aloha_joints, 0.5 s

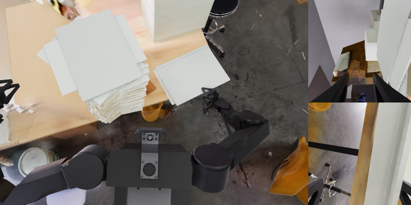R joints -42 46 108 -51 13 -45 -21, 452 -315 -4, 67 65 -36, 24 26 93, 98. L joints 110 -110 -83 96 -5 -27 72, 256 481 565, 56 -83 0, 0 0 -100, 34. Camera 0 -14 1223, 30 1 -95, 3 -100 0
[1.926, -1.923, -1.450, 1.667, -0.091, -0.463, 1.264, 0.34, -0.725, 0.798, 1.892, -0.891, 0.225, -0.779, -0.367, 0.98]

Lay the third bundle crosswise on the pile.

[1.926, -1.923, -1.450, 1.667, -0.091, -0.463, 1.264, 0.35, -0.752, 0.935, 1.936, -1.075, 0.303, -0.739, -0.289, 0.97]
